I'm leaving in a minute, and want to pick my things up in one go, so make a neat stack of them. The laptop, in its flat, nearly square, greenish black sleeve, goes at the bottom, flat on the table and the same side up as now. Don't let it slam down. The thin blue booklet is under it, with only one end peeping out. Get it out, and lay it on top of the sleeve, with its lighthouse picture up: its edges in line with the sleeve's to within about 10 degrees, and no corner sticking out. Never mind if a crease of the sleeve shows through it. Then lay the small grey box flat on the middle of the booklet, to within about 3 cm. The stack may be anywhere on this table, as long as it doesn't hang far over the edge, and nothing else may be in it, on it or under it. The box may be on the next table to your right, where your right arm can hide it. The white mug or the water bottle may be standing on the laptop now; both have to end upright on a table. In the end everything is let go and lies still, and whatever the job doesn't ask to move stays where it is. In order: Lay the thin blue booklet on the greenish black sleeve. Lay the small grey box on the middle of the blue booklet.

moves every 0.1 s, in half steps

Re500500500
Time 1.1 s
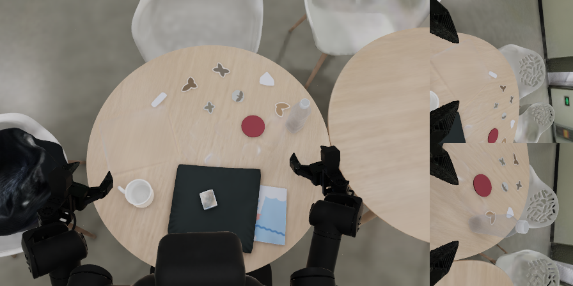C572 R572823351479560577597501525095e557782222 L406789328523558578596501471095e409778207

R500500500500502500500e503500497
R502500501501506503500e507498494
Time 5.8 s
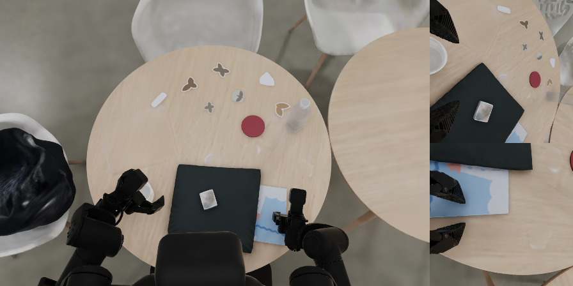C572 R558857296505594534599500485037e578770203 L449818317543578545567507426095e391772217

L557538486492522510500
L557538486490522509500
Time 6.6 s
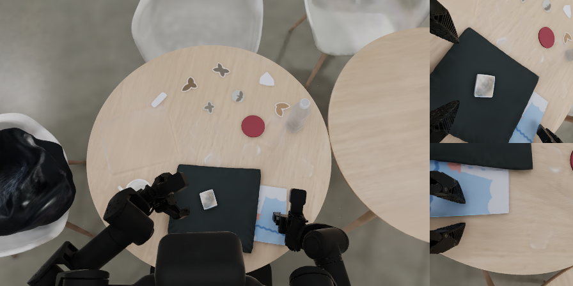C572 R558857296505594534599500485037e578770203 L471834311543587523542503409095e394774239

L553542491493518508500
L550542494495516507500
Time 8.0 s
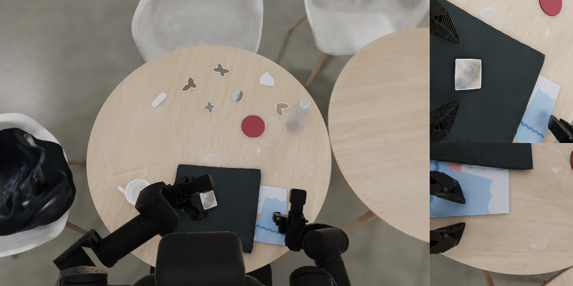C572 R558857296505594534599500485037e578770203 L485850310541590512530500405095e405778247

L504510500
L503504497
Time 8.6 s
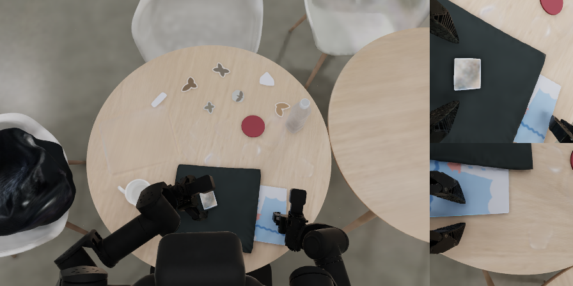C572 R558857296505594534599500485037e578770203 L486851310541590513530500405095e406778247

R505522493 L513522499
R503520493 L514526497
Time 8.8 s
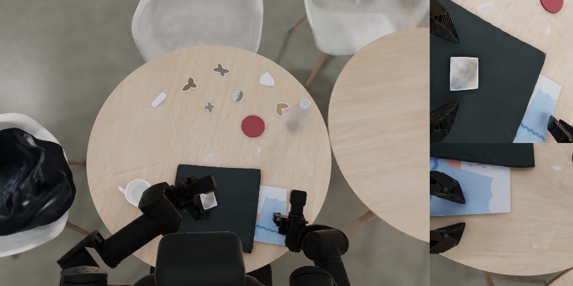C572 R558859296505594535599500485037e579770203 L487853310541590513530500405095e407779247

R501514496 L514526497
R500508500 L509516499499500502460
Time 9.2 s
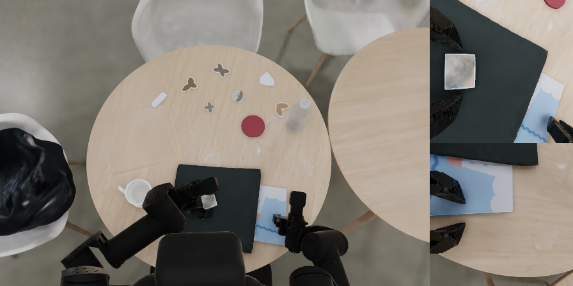C572 R558861295505594534599500485037e579770203 L489856310540591512530500404076e409779247

R500508500 L497500501500500500460
R500506500 L497500501500500500460
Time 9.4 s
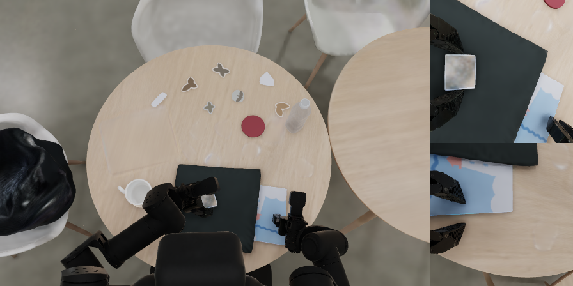C572 R558861295505594535599500485037e579770203 L489856310540591512530500404063e409779247

R500506500 L497500501500500500460
R500506500 L497492501500500500460
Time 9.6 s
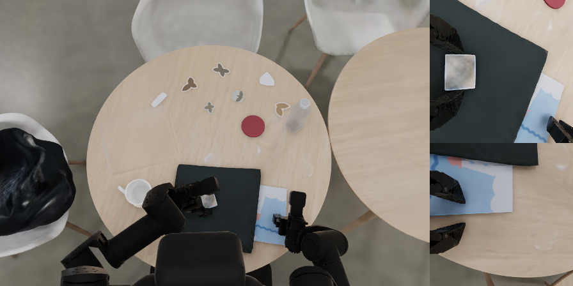C572 R558861295505594535599500485037e579770203 L489856310540591512530500404063e409779247

R500506500 L500484500
R500506500 L501482503
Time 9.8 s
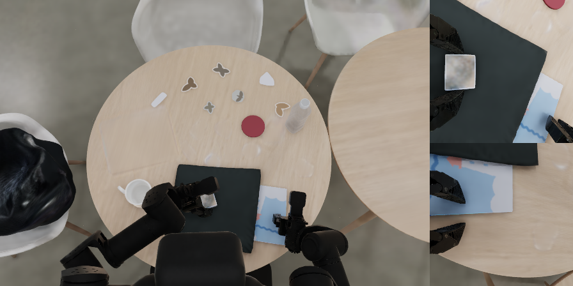C572 R558861295505594535599500485037e579770203 L489854310541591512530499405063e409779247

R500506500 L501486503
R500506500 L500490500
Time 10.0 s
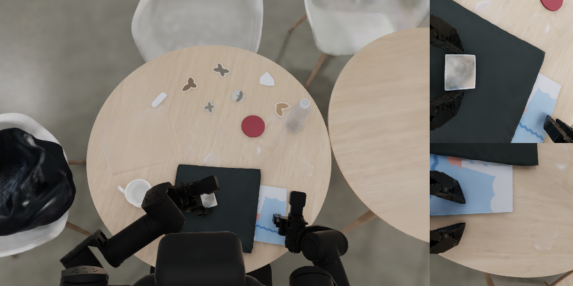C572 R558861295505594535599500485037e579770203 L489853310541591512530499405063e409779248

R500506500 L500488500
R500506500 L500486500
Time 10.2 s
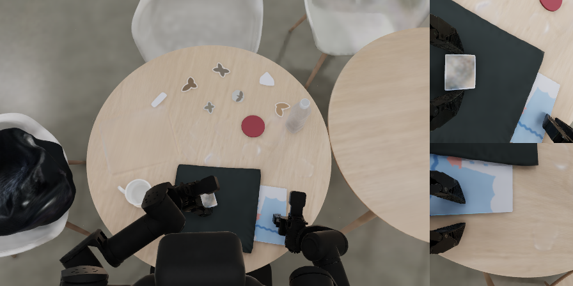C572 R558861295505594535599500485037e579770203 L489852310541591512530499405063e409779248

R500506500 L499486502
R500506500 L500490500
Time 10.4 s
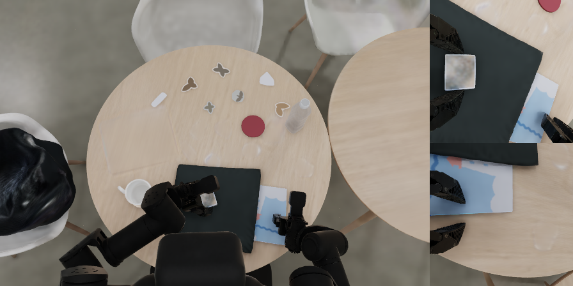C572 R558861295505594535599500485037e579770203 L489851310541591512530499405063e408779248

R500506500 L500496500
R500506500
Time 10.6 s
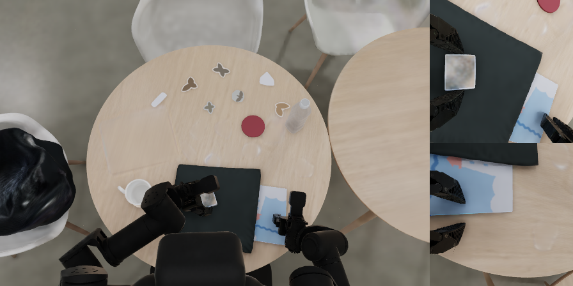C572 R558861295505594535599500485037e579770203 L489850310541591512530500405063e408779248

R500506500
R500506500
R500506500
R500506500
R500506500
R500506500
R500506500
R500506500
R500506500
R500506500
R500506500
R500502500 L484500513
R500498500 L467500523
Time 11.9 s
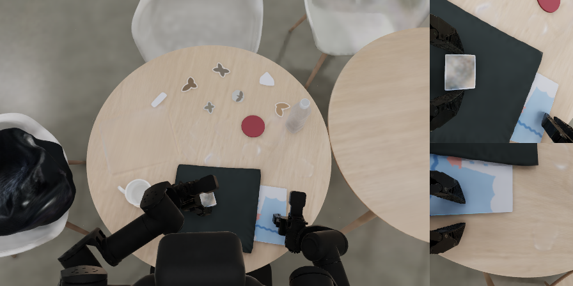C572 R558861295505594534599500485037e579770203 L487850311541591512529499404063e407778249

R500498500498502499489 L453500537
R500498500498500499489 L453502537
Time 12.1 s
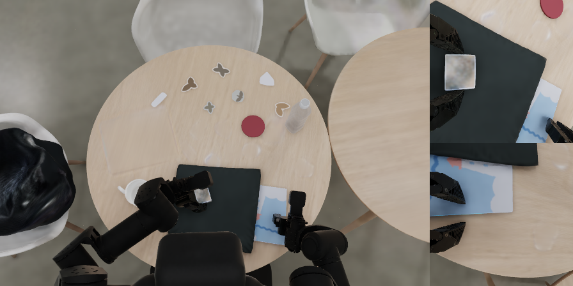C572 R558861295505594534599500485033e579770203 L483850314541591512529500404063e405777250

R502500501500500500491 L466502527
R506500500500502500489 L479514515
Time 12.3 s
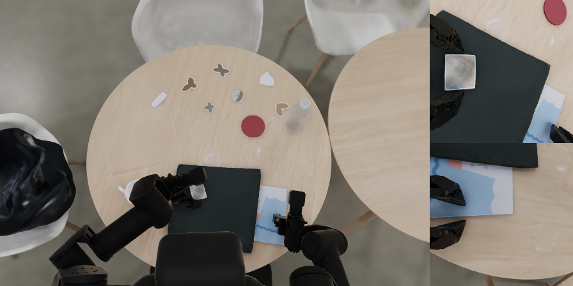C572 R557861295504594534599501485027e578770203 L480851317540591512529500404063e403776250

R507500498501502498490 L487524510
R509500499499502497493 L486524507
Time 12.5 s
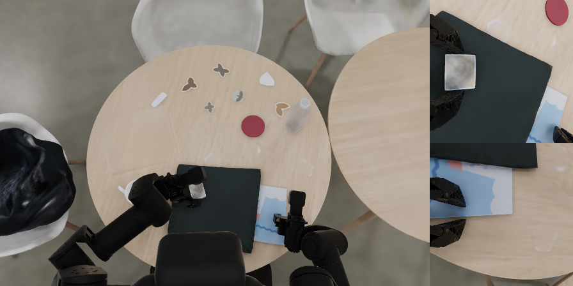C572 R557860295504594534599501485023e578770203 L479853318540591512529500404063e403776250

R509502499499500497489 L492520503
R506502500499500497491 L499516502
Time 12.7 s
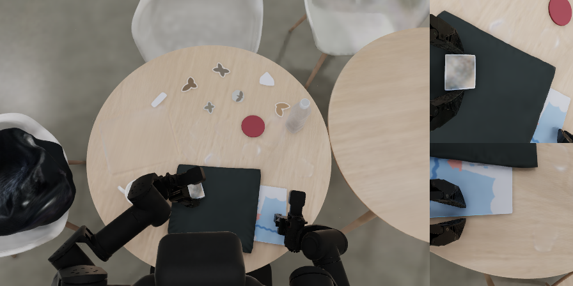C572 R557860295504594534599501485021e578770203 L478854318540591512529500404063e403776250

R506502500500500500488 L501514498
R506502500500502500489 L503512499
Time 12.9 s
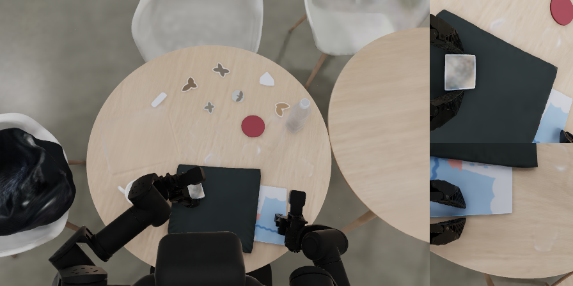C572 R558860295504594534599501486019e579770203 L478856318540591512529500404063e403776250

R504502500501502498481 L503508499
R501498498501500498485 L501506498
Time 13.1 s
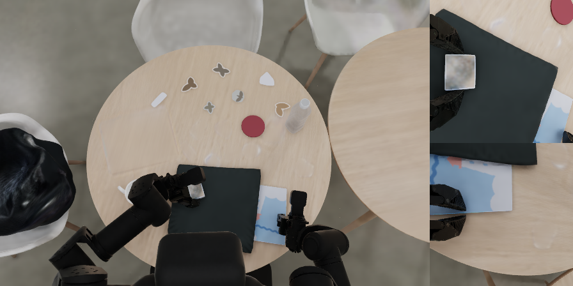C572 R559860295505594534599500485010e579770203 L478856318540591512529500404063e403776250

R497498497500500500491 L501504498
R495494496499500502492
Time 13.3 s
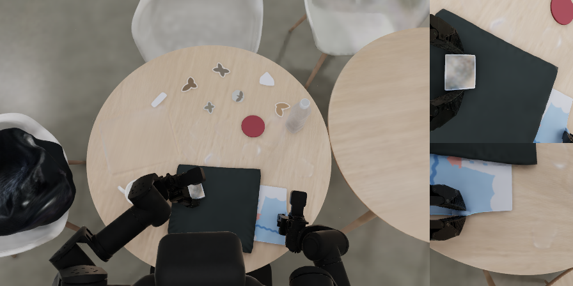C572 R559860295506594534599500485009e579769203 L478856318540591512529500404063e403776250

R495490496499500502492
R497486497
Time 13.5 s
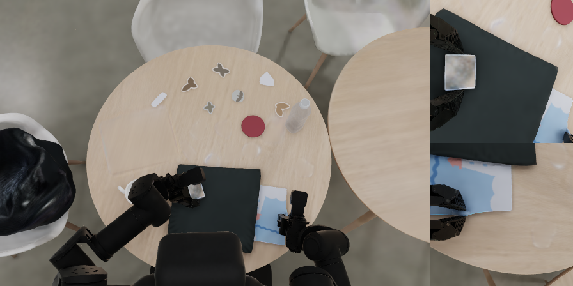C572 R559859295505594534599500485009e579769203 L478857318540591512529500404063e403776250

R496486499
R496486499
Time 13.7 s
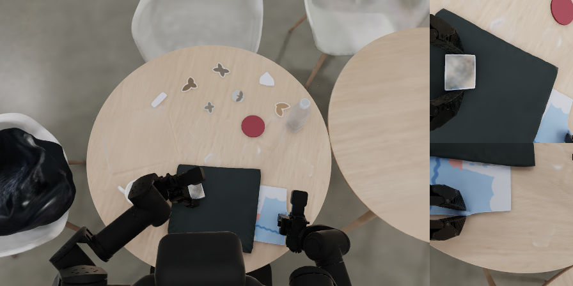C572 R559857295505594534599500485009e579769203 L478857318540591512530500404063e403777249

R496490499
R496494499
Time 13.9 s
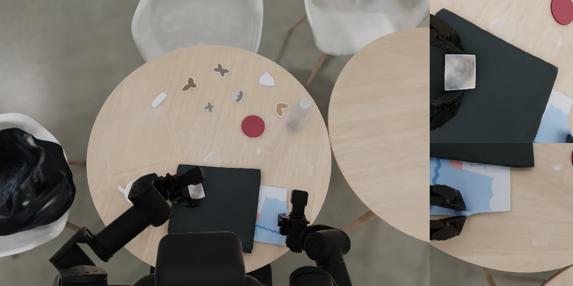C572 R559857295505594534599500485009e579769202 L478857318540591512530500404063e403777249

R496498499
hold
hold
R496498499
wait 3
L500504500
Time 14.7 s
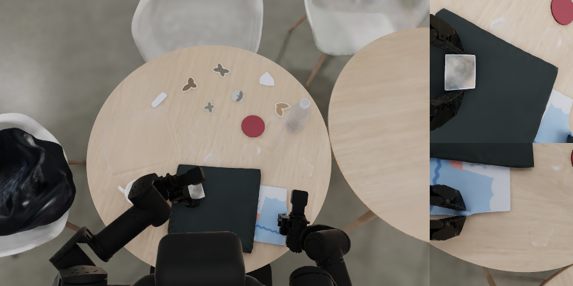C572 R559856295505594534599500485009e579769202 L478857318540591512530500404063e403777249

L500508500
L500508500
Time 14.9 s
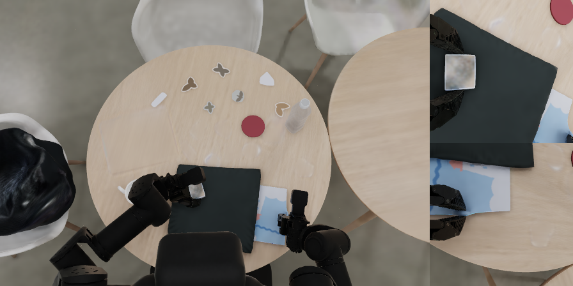C572 R559856295505594534599500485009e579769202 L479857319541590512529500404063e404777249

L499506497
L497506497
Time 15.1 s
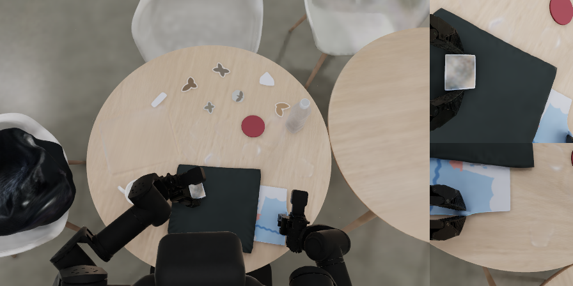C572 R559856295505594534599500485009e579769202 L479857319541590513529500404063e404777249

L495506496
L495506496
L495506496
L495506496
L497506497
L497506497
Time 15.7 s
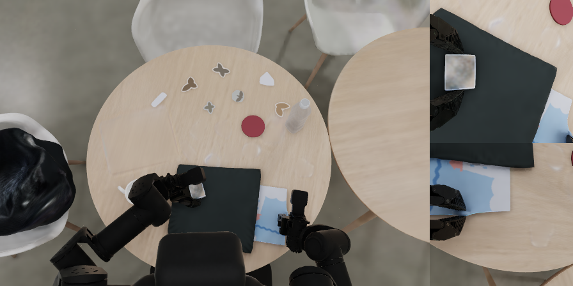C572 R559856295505594534599500485009e579769202 L479857319541590513529500404063e404777249

L495506496
L495506496
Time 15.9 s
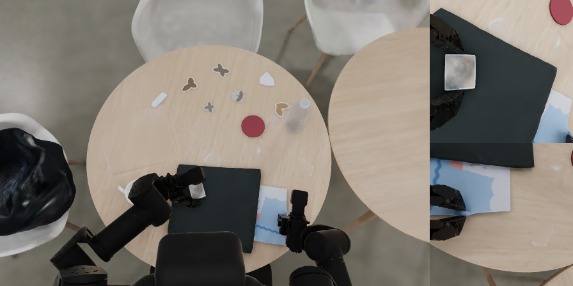C572 R559856295505594534599500485009e579769202 L479857319541590513529500404063e404777249

L495506496
L495506496
R523500496 L493508497
R546502492500500504492 L490508498
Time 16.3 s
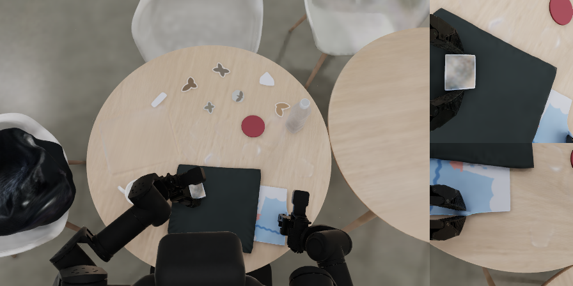C572 R559856295502594534599503485009e580768202 L479857319541590513529500404063e404777249

R573502490500500504492 L488508497
R596504486 L486508497
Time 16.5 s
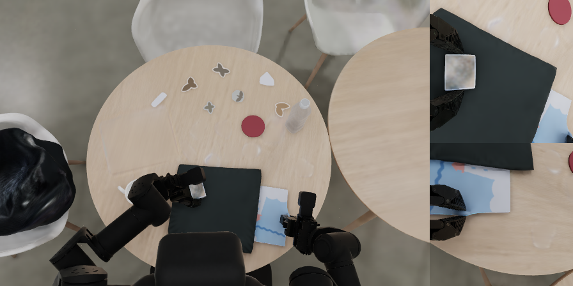C572 R561856294496594535599510487009e584765201 L479857319542590513529500404063e403777249

R617504486498504493492 L481510499
R622504490500504494492 L477510499
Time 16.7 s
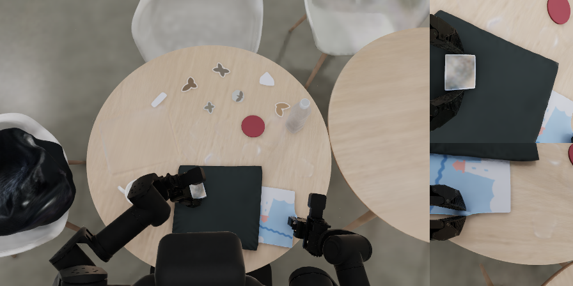C572 R568856292493594535598512486009e588762200 L479857319542590513529500404063e403777249

R624504491500504494492 L475512499
R622502490500502494492 L477512499
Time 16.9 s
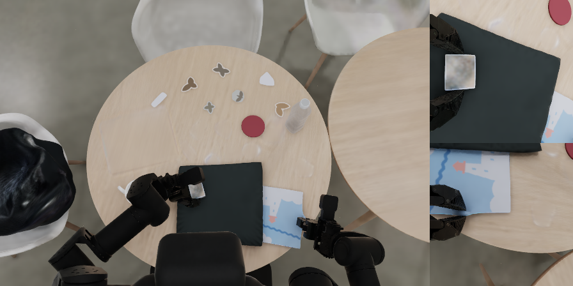C572 R575857292491593535598515486009e592758199 L478857319542590513529500404063e403776249

R623502488500502494492 L477510497
R621504488498502493492 L477510499
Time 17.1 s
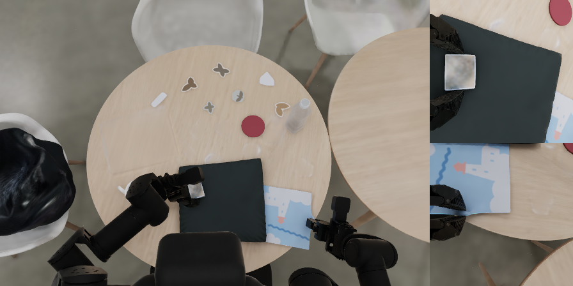C572 R581856291489593536598516487009e594755199 L478857319542590513529500404063e403776249

R617502493498504493492 L477510497
R614498500500502494492 L477510497
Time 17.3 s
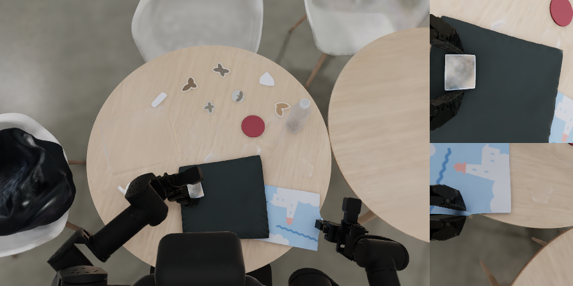C572 R589857290488593535597518486009e597752199 L477857319542590513529500404063e402776249

R609490519501502496492 L477510497
R599484537501502498492 L479510498
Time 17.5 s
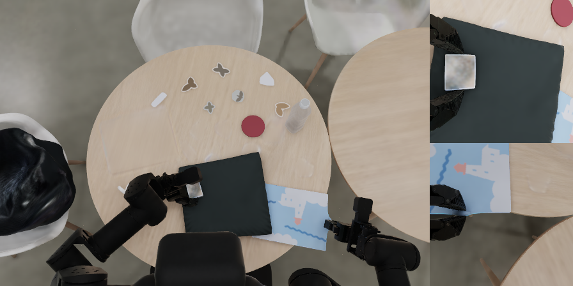C572 R598857290486593535597520486009e601749202 L476857319542590513529500404063e402776249

R585470557502502501492 L479510498
R574460568506502502492 L479510498
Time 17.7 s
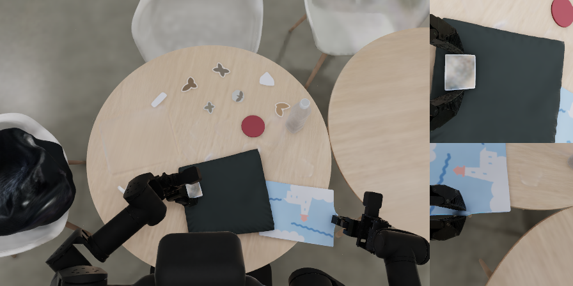C572 R603855293484592534596523485009e603748206 L476857319542590513529500404063e401776249

R557468553 L482510497
R541446559506502507492 L478484500
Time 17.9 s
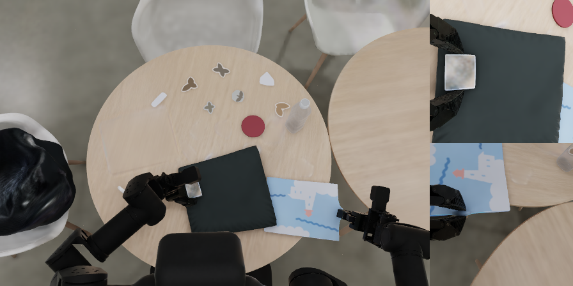C572 R607852298482592536596524486009e605747210 L475857320542590513529500404063e401776249

R527418573505502519492 L477458504
R526394592510502523492 L469430529
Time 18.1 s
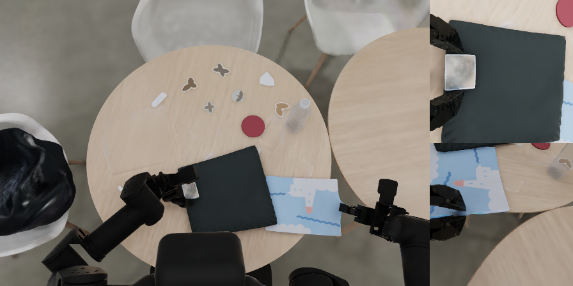C572 R606844304470589536592537485009e608744216 L472853318541591510529498404063e399774250

R521390592511502522492 L462410552
R514406574508502518492 L459432559
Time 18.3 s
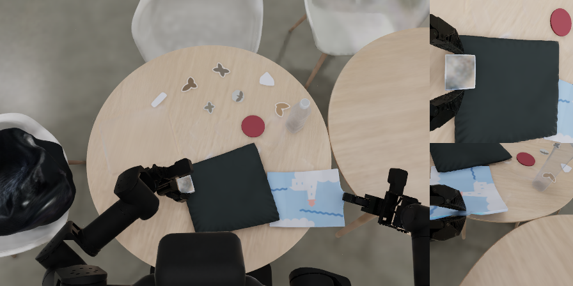C572 R606834311462585538588546486009e611742221 L468846323541591511529498404063e396772252

R507418563507502514492 L467462551
R501426552507502514492 L469478541
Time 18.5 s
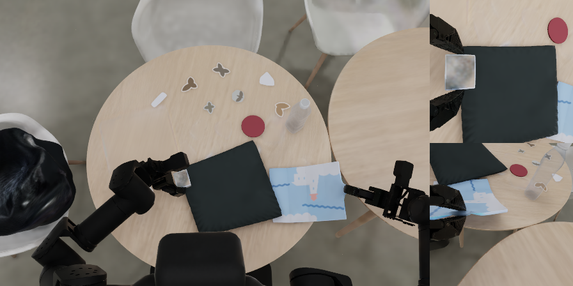C572 R604827315457581539584552486009e612740224 L465843327541591511529499404063e394770254

R506450539508500507492 L477484532
R498452532506500507492 L476484533
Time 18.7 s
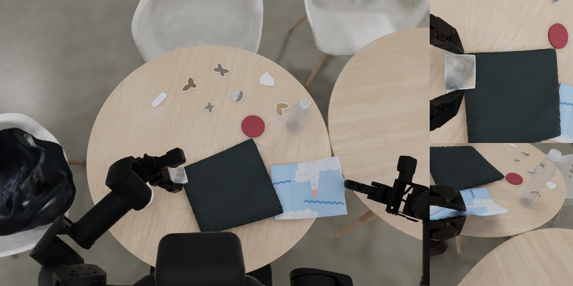C572 R603823318453579540582556487009e612739226 L463842329541591511529499404063e393769256

R483442528504502510492 L473486535
R477430532506502513492 L464484546
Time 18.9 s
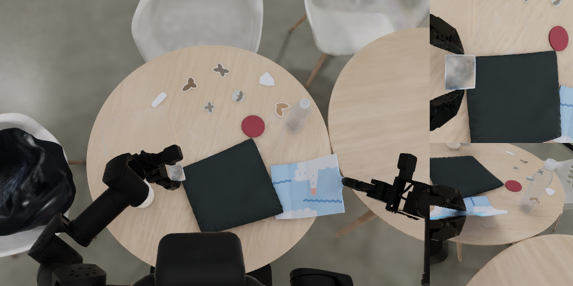C572 R600819319450577540580559487009e613738227 L461842331541591511529499404063e393769256

R491450529506502507492 L476486533
R488452525506502507492 L477486532
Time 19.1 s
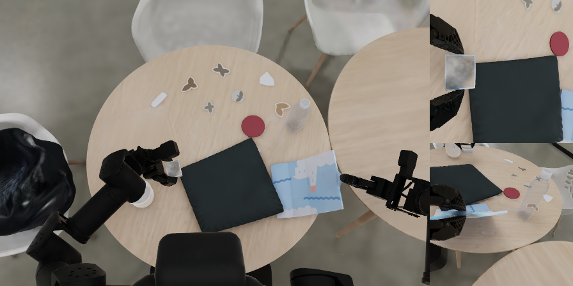C572 R597814320447574541577562487009e613738228 L458841334540591512530499405063e392767258

R474442522506502511492e508480501 L473486535
R466434525507500514492e511476500 L465484544
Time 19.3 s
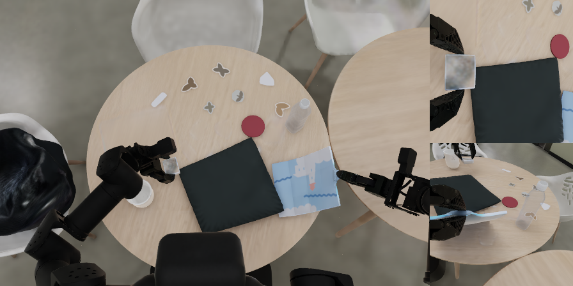C572 R593809322443570542573567488009e613737227 L456840337541591511529499404063e392767259

R486460514504500506492 L476486533
R482460512504500506492 L477486532
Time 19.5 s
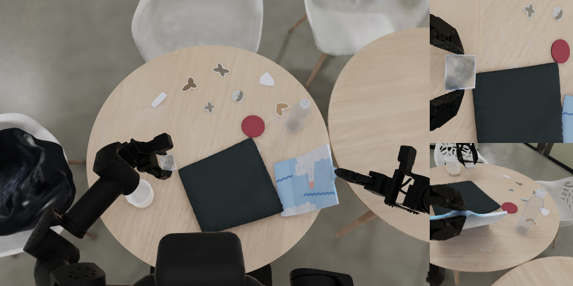C572 R590804323439567542570570488009e614736228 L453839340541591511529499404063e391765261

R467448513504502510492 L473486535
R456440513506502513492e506482490 L465482544
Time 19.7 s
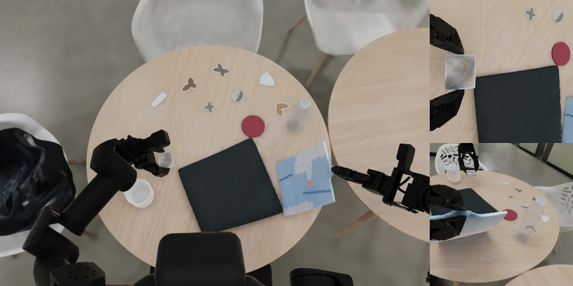C572 R585798324436563544566574489009e614735227 L451839343541591511529499404063e391764262

R475462509504502506492e510474491 L476486533
R478472496501500503492 L473484535
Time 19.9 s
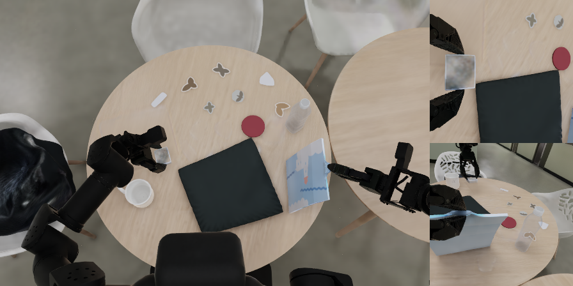C572 R581795324435561544564576489009e614734226 L448838346541591511529499404063e391763264

R464460494502500507492 L467484541
R462458498503500508492 L463482544
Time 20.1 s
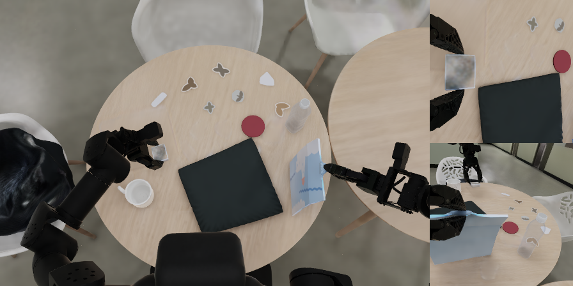C572 R578792323433560544562578489009e614734224 L446837348541591511529499404063e390762265

R457464496503500508492 L465482544
R447464494503500508492e499498476 L465482544
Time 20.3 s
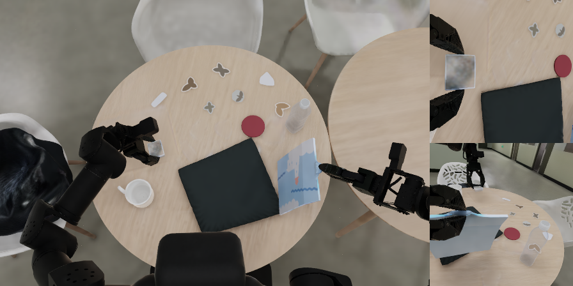C572 R572787322430556544559580490009e614734222 L442836353541591511529499404063e390761267

R465476497e500492483 L476486533
R465488495 L492490516
